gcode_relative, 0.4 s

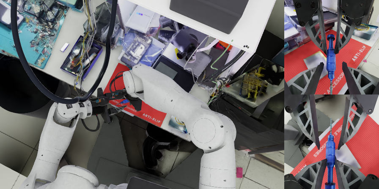R 370 176 82, -9 14 -99, 82 58 0, 16. L 355 198 74, 50 -71 -50, -82 -57 0, 37. Camera 129 41 1261, 23 8 -97, 31 -95 0

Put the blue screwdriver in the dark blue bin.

T1 G91 G1 X0.1 Y-0.3 Z0.0 A0.0 B0.0 C0.0 S0.0
T2 G91 G1 X-0.1 Y-0.8 Z0.0 A0.2 B-0.2 C-0.1 S0.0
